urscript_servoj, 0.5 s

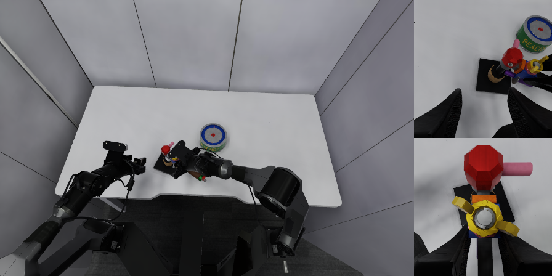R joints 55 109 -65 -2 13 1, 272 81 100, 36 50 -79, 82 -57 1, 28. L joints -18 49 -28 -5 28 -5, 235 221 194, 64 -27 -72, -22 -96 16, 49. Camera -89 -22 936, 50 -1 -87, 2 -100 2
servoj([0.9653, 1.9060, -1.1405, -0.0315, 0.2190, 0.0242]) # right
rq_move(182) # right
servoj([-0.3106, 0.8530, -0.4874, -0.0908, 0.4857, -0.0902]) # left
rq_move(130) # left

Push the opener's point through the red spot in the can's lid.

servoj([0.9651, 1.8717, -1.2039, -0.0120, 0.3053, 0.0083]) # right
rq_move(255) # right
servoj([-0.3204, 0.8719, -0.4770, -0.0808, 0.5119, -0.1081]) # left
